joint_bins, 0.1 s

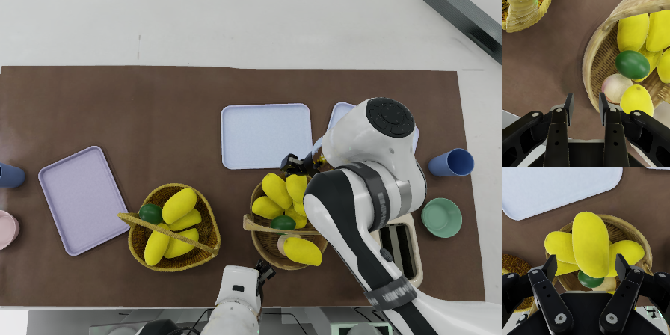R joints 15 9 5 -101 11 107 33, 534 -148 174, -12 16 -98, -27 -95 -13, 78. L joints 4 -30 -61 -136 -32 136 -74, 306 -30 151, 23 -21 -95, 60 -74 31, 35. Camera 454 -4 851, 16 -2 -99, 0 -100 2

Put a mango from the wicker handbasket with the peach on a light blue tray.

128 128 128 128 128 128 128 228 129 129 126 128 129 130 127 104
